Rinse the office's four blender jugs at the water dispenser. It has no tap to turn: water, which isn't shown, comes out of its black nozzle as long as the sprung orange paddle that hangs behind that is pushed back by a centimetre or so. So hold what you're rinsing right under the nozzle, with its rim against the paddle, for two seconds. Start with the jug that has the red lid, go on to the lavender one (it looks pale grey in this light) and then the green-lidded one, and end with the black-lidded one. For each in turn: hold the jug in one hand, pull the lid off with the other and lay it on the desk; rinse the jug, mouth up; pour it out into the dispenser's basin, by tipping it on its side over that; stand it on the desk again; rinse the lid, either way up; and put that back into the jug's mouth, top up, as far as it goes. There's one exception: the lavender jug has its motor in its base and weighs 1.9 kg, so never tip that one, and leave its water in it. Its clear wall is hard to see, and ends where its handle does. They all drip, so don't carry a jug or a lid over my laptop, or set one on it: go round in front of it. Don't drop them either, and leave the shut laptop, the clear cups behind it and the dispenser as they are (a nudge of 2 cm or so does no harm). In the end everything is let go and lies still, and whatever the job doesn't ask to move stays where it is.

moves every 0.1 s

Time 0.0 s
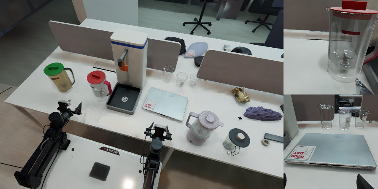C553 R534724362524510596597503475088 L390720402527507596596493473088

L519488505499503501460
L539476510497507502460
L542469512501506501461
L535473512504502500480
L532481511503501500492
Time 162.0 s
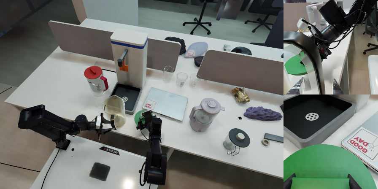C553 R508736383465542584592500539064 L462719355600502502502514401035

R496462506501504500490
R496459506502504500490
R498472505502503500490
R498471504502504500490
R497466503502504500490
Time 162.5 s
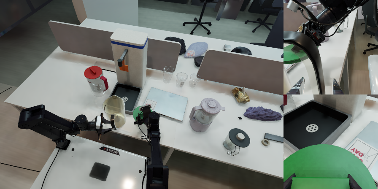C553 R506723384469543585594501534064 L462719355600502502502514401035

R496455504504504500490
R498468504503503500490
R497471503502503500490
R495466502502503499490
R494454503504504500490
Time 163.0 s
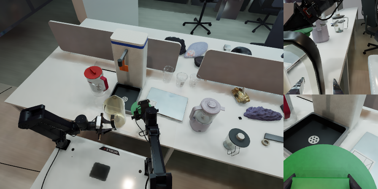C553 R503708385472542586595500531064 L462719355600502502502514401035

R497467502504503500490
R495471503503504500490
R491467504503504500490
R488456506505505500490
R494469505504504500490
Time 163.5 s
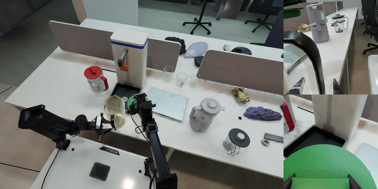C553 R498694386475539589596499528064 L462719355600502502502514401035

R490475509503505500490
R483474513503506501490
R478466516505506501490
R478470520505507502490
R478478524504508501490
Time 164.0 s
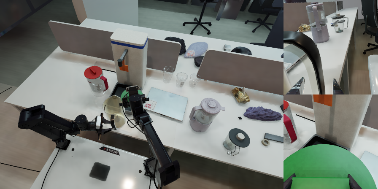C553 R488686393481539590598499521064 L462719355600502502502514401035

R476482526504508501490
R477482529506508502490
R479482531507508503490
R480483532506508503490
R481482533506508502490
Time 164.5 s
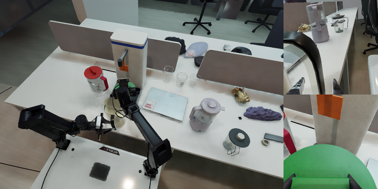C553 R476685407489538592599498512064 L462719355600502502502514401035

R483481534506509502490
R484482534506509502490
R487480535506508502490
R489479534506508502490
R493480531505508502490
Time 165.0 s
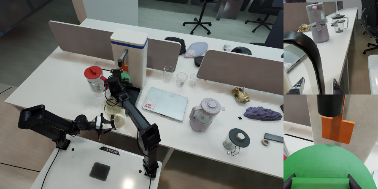C553 R467681423498534594600499502064 L462719355600502502502514401035

R498485518504506501490
R503488515503504501490
R506487516503503501490
R506487517504502501490
R504490511503501501490
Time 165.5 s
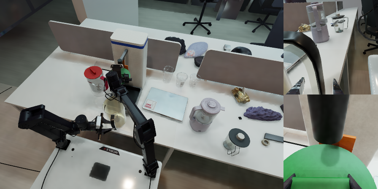C553 R468680431502533594600499498064 L462719355600502502502514401035

R503489509503501501490
R502488508503500501490
R504489509504501501490
R504489509504501500490
R505488509504501500490
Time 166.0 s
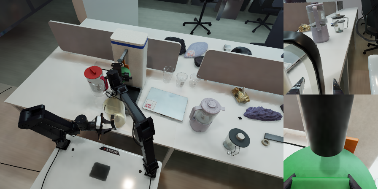C553 R468680434502533594600499498064 L462719355600502502502514401035

R505488509504501501490
R504488507504501501490
R503488505503501500490
R503488503503501500490
R503488501503501501490
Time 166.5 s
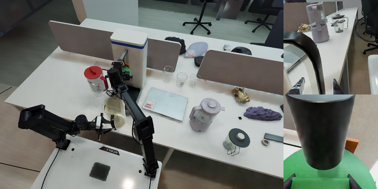C553 R468680436502534594600499499064 L462719355600502502502514401035

R503489501504501501490
R503488501504501501490
R503488501504501501490
R503488501504501501490
R503489501504501501490
R502491500503501501490
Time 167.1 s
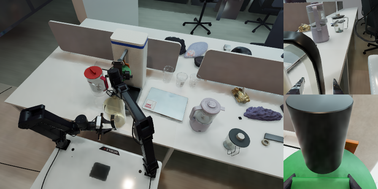C553 R468679437501532595600500499064 L462719355600502502502514401035

R502493500
R502496500
R502497500
R502497500
R502498500
hold
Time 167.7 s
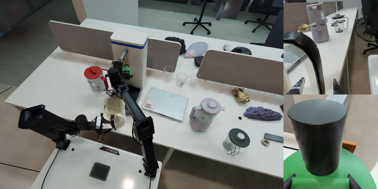C553 R469678436502531595600500498064 L462719355600502502502514401035

hold
hold
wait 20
R496501486
R491501471
R492501477
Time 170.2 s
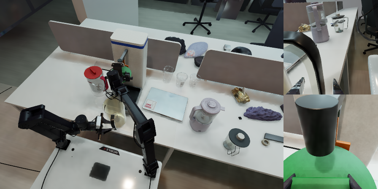C553 R469676431504529596600499496064 L462719355600502502502514401035

R490503479498493499490
R488510477495486498490
R485514472494480497490 L500500500500500499464
R482514472494476496490 L500500500500500499464
R483516473493475496490 L500500499500500499478
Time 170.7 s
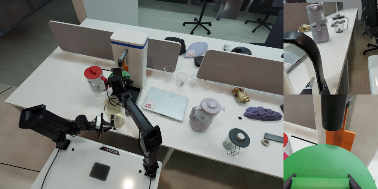C553 R468677420487532594599498514064 L462719355600502502502513401011

R483516473493474496490 L500500499501500500490
R483518471492474495490 L500500500501500500490
R483519470492474495490 L500500500501500500490
R483520468492474495490
R484520467492474495490
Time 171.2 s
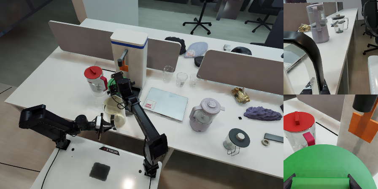C553 R466679409461539583589495545064 L462719355600501502502513401011

R484520466492474496490
R485521466492474496490
R485521465492473496490
R485521464492473496490
R486520464492475496490
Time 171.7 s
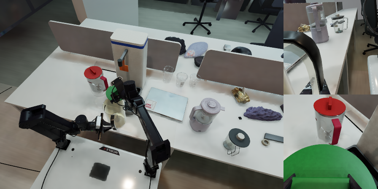C553 R463683397439546565570494571064 L462719355600502502502514401011

R487519467492478497490
R489517471492481498490
R490513478493486499490
R490512480494487500490
R491510481494488500490
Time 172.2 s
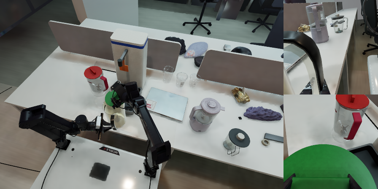C553 R462687390431551552557494582064 L462719355600502502501514401011

R491510480494488500490
R491510480494488500490
R491508481494488500490
R491508481494488501490
R491508482494489501490
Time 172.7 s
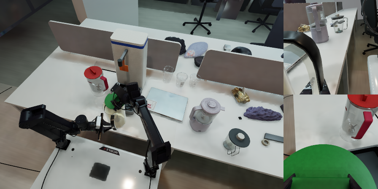C553 R462688387428553544549494587064 L462719355600502502501514401011

R491509485494491501490
R492508487494493501490
R492507489494494502490
R492507489494495502490
R492506489494494502490
R492506490494494502490
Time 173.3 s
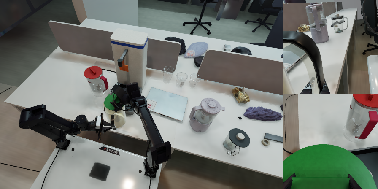C553 R461689385426553540546497589064 L462719355600502502501514401011

R494506492495496501490
R496503495498498501490
R498501497
hold
hold
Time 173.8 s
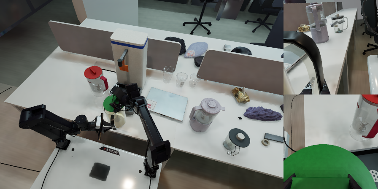C553 R460690383424554537543500590064 L462719355600502502501514401011

hold
hold
hold
hold
R499505500
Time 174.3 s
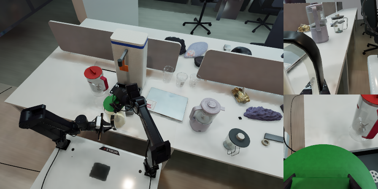C553 R460690383424554537543499590064 L462719355600502502501514401011

R498510501
R497513501
R497512502
R495509503501500501490
R494505504
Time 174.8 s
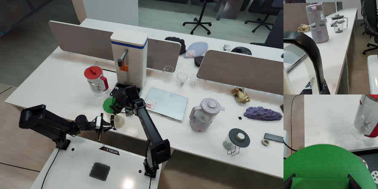C553 R458695383423553536543499590064 L462719355600502502501514401011

R493503505501500502490
R493503505501501502490
R496507503501501504490
R499507502502501505490
R502505501502500505490
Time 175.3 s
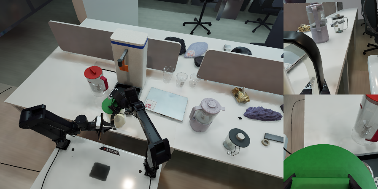C553 R456697384421548538542499591064 L462719355600502502502514401011

R502504500502500505490
R503505500502500505490
R503506500502501505490
R502505500501501503490
R502505501
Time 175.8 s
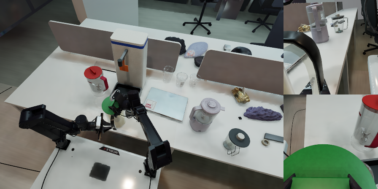C553 R457698384417539539542498591064 L462719355600502502502514401011

R502506501
R502506501
R502507501
R502507501
R502506501
R501506501
R501506501
R502505501
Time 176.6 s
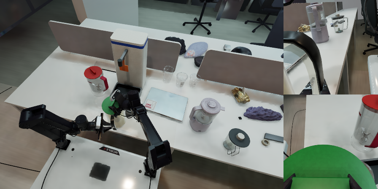C553 R457698384417539539542498591064 L462719355600502502502514401011

R502504501
R501504500
R501503500
R501503500
R501502500
R501502500
R501502500
R501502500499500500525
R501501500500500500525
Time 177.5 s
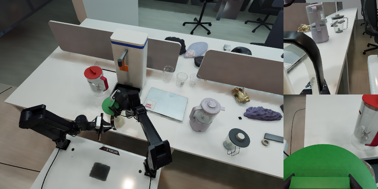C553 R457699384418541539543499590075 L462719355600502502502514401011

R500500500500500500521
R498493500502499501505
R509484495
R520475490
R524469486502499502500
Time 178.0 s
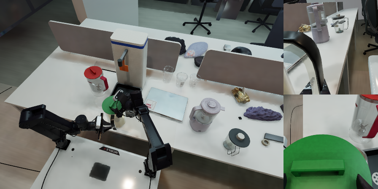C553 R463697382420544541546501589087 L462719355600501502502514401011

R522464484504497503500
R522465484504496503500
R523465483504496502500
R513473487504496502500
R514475487504497502460 L500496500
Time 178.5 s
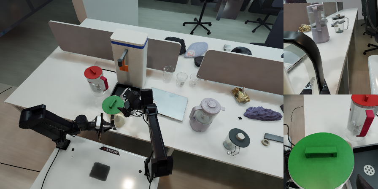C553 R474687377420543541546501589081 L462719355600502502502514401011

R520474486504499502460 L500490500
R522472486504499502462 L500488500
R520481488505503502481 L500474500
R521491492505509502492 L500460500
R518494495506509501500 L501457500501500496490
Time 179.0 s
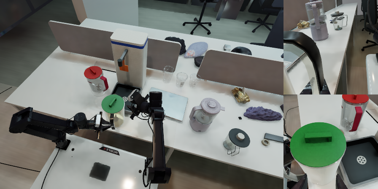C553 R486682372424543549555500584037 L461714355600506502501513401011

R521495499507512501500 L499454503501498495490
R525498499507515500500 L495453505501497496490
R518495500506512500500 L496460506501497495490
R517494501507511500500 L488469514501493495490
R521497501507513501500 L479476522501489495490
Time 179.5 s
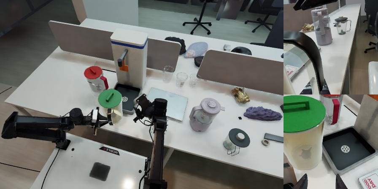C553 R497685371438543566572496569037 L458703357600507507506512401011

R520496500507512501500 L478477523501488495490
R520494500507512500500 L478478525502487495490
R522496500507513500500 L475481526502487495490
R520496500506512500500 L477483523502488495490
R520496501506512500500 L476484525502487495490
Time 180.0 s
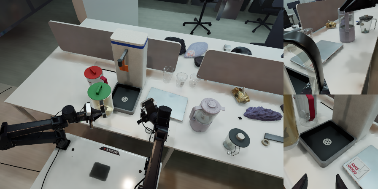C553 R507689370455541580586494551037 L447700370596507528527513405011

R522496501507513499500 L474485526502486496490
R521495500507512499500 L476484524502487496490
R521495500508512499500 L476486525502486495490
R523496500508513499500 L474488526503485495490
R521495500507512499500 L476488524503486495490
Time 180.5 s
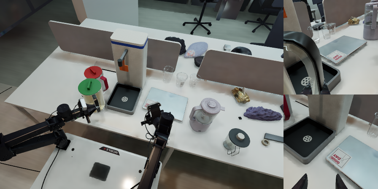C553 R519692368476539589595491530037 L436701382587507549548513413011

R521494500507512499500 L475488525503486496490
R523495500508513499500 L473488527503485496490
R522496500507512499500 L475488525504486496490
R521494500507512499500 L475488525504487496490
R522494499507512498500 L473487526505487496490
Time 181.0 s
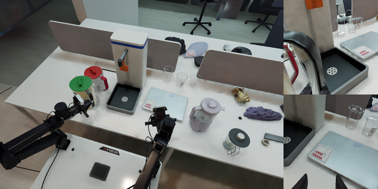C553 R530695367496536593599490508037 L424704394573509568567512427011

R523495499508513498500 L472485527506486495490
R522494499508512498500 L473482527506487495490
R522493498508512498500 L474480527507487496490
R522493498507512498500 L473479528507488496490
R515491500506508498500 L482477519508492496490
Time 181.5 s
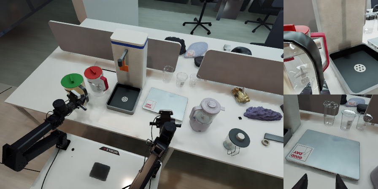C553 R540699365517533593598490486037 L410707407556511582581511443011

R515491500507508497500 L482474520509492497490
R518492498507509497500 L480473523509492497490
R521494497507512497500 L474472529509489497490
R515491499507508497500 L481472521509491497490
R515490499507508497500 L483471521510492498490
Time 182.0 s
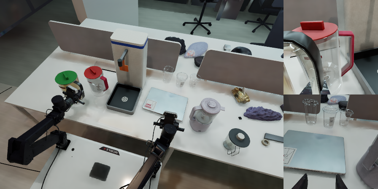C553 R548702363532530590595489469037 L401706418544511589588511455011

R517490498507509497500 L479472526509491498490
R522492496507512497500 L474472531509489498490
R515491498507508497500 L481472523510492498490
R515490498507508497500 L482471523510492498490
R518490497507509497500 L479472527510491499490
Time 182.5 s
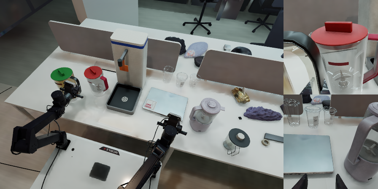C553 R557704360547528584588490454037 L392706429532511594594511467011

R523492495507512497500 L475472532509489499490
R516490497506508497500 L480472523510492499490
R515489497506508497500 L482473524510492499490
R518490496507510497500 L480474529509491499490
R522493494507512497500 L476475534509489500490
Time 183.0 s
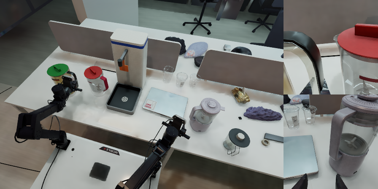C553 R566707357561526574578491438037 L383706442519511597597512479011

R516490497507508496500 L480475523509491500490
R516489497507508496500 L481475523510491500490
R518490495507510496500 L480476529509490500490
R522492493507512496500 L476476534509488500490
R516489496506508496500 L481476523509491500490
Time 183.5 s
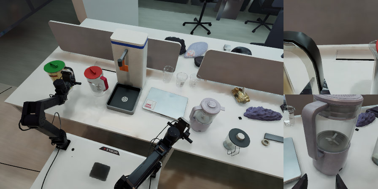C553 R574710353574525563566492426037 L375706454505511599599513494011

R517489495507509496500 L481478523510491500490
R521491493507512496500 L479480528509491500490
R523491492507513496500 L478480530509490500490
R527493490508515496500 L483490519509492500490
R531495488509518496500 L490500510509495500490
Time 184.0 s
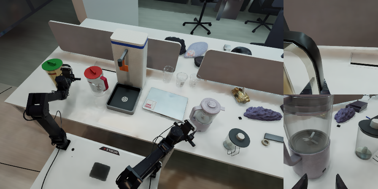C553 R585714348586524546548493413037 L368710465493510599599514505011

R534496485509520495500 L496509505508498500490
R534494485509521494500 L497512503508499499490
R534494485509521494500 L498504502508499500490
R534495485509521494500 L498496502509499500490
R534494485510520493500 L498497501507499500490
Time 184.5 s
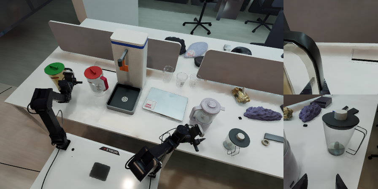C553 R600721340597522514515496401037 L367719466493506600599514506011

R533494485510520492500 L498500501505499500490
R533495486510520492500 L498499500503499499490
R533496486509521492500 L498498500
R521492492508513493500 L499498500
R518493493507511493500 L499498500
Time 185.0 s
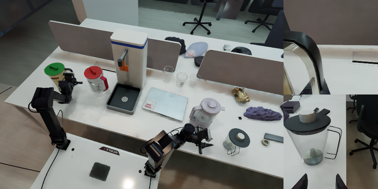C553 R612725333597517486486501401037 L367719466493503600599514507011

R520494494507511493500 L498498500
R521497493506512493500 L498498500
R513492496505508494500 L499498500
R511491497505506494500
R511492498505506494500
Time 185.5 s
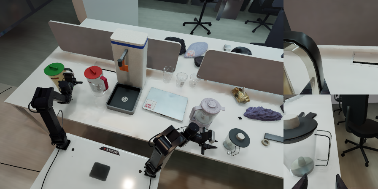C553 R619728329595515472471503404037 L367719466492503600599513508011

R511495498505506495500
R510493499505505495500
R509493499505504495500
R509494499504504495500
R509494499504504495500
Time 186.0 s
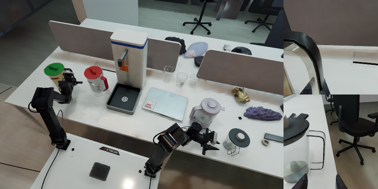C553 R622730327592514464463505407037 L367719466492503600599513508011

R509492499504503495500
R506491501504502495500
R504491502504500496500
R503491503504499496500
R503491504503499496500
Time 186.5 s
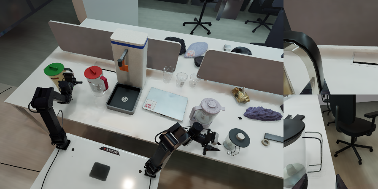C553 R623730326591514461460506409037 L367719466492503600599513508011

R503490504503499496500
R503490504503499496500
R502492503502499497500
R501494503502499498500
R501496502
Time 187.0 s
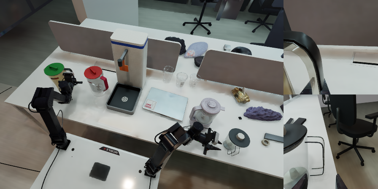C553 R624728327591512461460509409037 L367719466492503600599513508011

R501498501
R500500501
hold
hold
R513506495 L500500500500500500526
R526512491 L500500500500500500526
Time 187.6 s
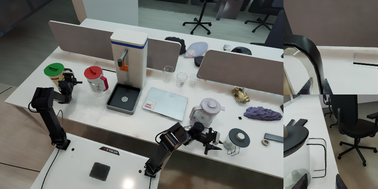C553 R627729326592512462461511409037 L367718466492501600599513508024

R528514490499500500500 L500502500499500500520
R529514491 L500508500497500499500
R532513490499500499500 L500508500497500499500
R526512491 L500506500
R524508491 L501505490
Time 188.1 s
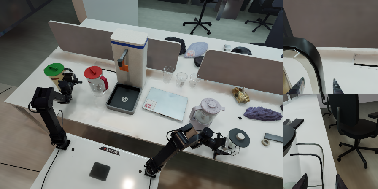C553 R640735321591511461460511409037 L367718466492502600599513508036

R526505490 L502504480
R522505490 L503497471499500500500
R515506493 L504491467
R507505498 L504484467498500499500
R503504499 L503483469496500499500
